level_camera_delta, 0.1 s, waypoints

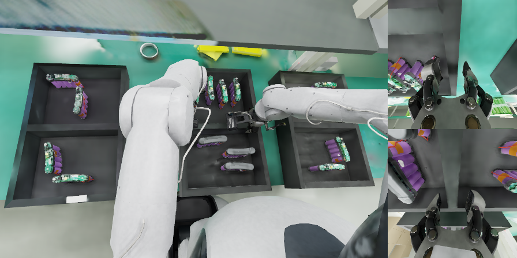R 356 813 276, 0 100 1, -6 -1 100, 61. L 68 813 337, 0 100 0, -100 0 -7, 50. Camera 927, 14 95 29, 99 -15 0

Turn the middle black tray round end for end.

R501529499500500500501 L500528500500500500501
